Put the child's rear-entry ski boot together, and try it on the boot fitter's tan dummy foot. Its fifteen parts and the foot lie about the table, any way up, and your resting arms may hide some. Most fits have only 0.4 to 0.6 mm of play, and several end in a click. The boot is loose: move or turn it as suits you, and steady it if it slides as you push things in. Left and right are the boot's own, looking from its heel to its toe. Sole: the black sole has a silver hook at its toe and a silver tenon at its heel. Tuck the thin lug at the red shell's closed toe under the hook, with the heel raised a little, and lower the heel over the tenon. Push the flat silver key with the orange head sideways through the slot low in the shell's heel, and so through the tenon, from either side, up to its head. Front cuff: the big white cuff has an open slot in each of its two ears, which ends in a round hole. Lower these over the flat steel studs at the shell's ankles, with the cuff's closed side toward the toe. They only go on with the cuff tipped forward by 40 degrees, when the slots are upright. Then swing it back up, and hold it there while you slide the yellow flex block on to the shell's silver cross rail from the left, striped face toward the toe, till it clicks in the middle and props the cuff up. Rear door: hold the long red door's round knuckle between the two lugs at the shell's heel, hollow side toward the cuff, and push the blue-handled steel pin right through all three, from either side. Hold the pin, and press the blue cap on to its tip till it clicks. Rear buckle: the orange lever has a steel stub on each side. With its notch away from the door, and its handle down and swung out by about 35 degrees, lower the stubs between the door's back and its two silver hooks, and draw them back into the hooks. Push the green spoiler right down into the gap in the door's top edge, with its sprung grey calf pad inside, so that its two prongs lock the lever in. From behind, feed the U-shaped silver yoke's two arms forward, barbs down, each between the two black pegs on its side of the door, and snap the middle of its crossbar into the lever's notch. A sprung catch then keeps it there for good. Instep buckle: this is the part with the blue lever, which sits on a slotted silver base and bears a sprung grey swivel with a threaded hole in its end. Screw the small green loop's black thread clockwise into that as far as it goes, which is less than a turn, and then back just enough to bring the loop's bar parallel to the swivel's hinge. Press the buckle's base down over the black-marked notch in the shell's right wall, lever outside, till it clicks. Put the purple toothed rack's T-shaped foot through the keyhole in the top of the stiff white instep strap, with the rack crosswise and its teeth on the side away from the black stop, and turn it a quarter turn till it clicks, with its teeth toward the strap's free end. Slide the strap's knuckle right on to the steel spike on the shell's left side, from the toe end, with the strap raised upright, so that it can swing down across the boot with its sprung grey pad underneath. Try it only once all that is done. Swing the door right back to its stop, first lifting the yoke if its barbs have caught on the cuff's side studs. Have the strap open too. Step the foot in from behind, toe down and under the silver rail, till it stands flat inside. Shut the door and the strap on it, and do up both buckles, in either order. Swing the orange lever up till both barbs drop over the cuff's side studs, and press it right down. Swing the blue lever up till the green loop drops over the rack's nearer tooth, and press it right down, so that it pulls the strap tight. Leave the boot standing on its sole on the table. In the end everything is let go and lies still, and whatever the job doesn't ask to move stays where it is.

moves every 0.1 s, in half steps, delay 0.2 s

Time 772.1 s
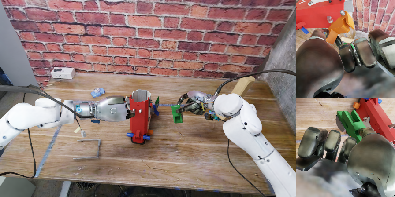C547 R530661384428570504469473409012e600642275 L479655372517571568595470508019e375623282

R456456505507502516491 L522510492507518516490
R460454505507502516491 L518522495505520518490
R462450507507502516491 L518524495503518518490
R478468506505502510491 L510508501503508510490
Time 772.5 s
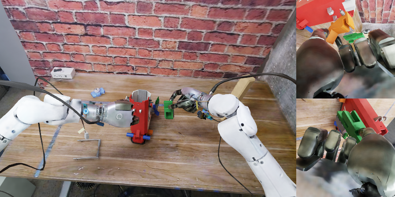C547 R521653385421561508471474408012e595646277 L483659368518571568598481493019e378624287

R484476505505502508491 L509508507503506508490
R486472505505504508491 L505516514503506510490
R486472503503502508491 L507518512501508508490
R488476503502502506491 L507512512500506506490
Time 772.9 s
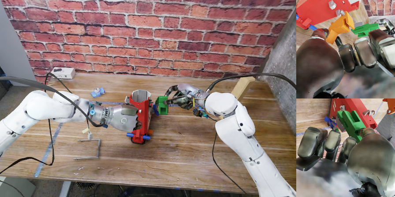C547 R516647385417555510472474408012e592648278 L486664368517572568599490486019e382625293

R492478505504502504491 L503510512500504506490
R492478505504502504491 L503508510502502506490
R494480506502502504491 L501508510502502506490
R494480506502502504491 L501510508502504506490
